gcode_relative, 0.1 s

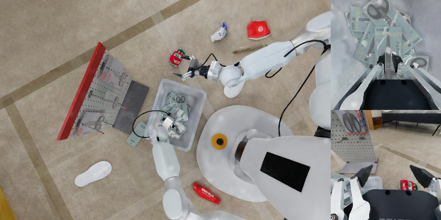R 509 -305 308, 91 1 -42, 0 -100 -1, 95. L 409 -33 37, -16 -41 -90, -97 25 5, 18. Camera 465 -18 1184, 1 -4 -100, -93 -37 0

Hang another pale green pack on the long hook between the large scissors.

T1 G91 G1 X0.0 Y0.0 Z0.0 A0.0 B0.0 C0.0 S95.4
T2 G91 G1 X0.4 Y1.3 Z12.9 A0.0 B0.0 C0.0 S5.2
